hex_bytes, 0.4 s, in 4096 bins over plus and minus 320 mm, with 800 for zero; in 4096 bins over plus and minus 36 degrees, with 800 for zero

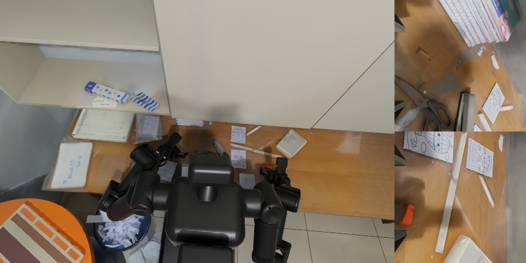R 425 1113 414, -1 71 71, 100 1 0, 78. L -65 1111 540, 52 68 52, 68 4 -74, 83. Camera 1209, 2 86 51, 100 -2 0

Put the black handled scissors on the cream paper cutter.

6E684C78671E7068D975983B8A48A7588751A915E4
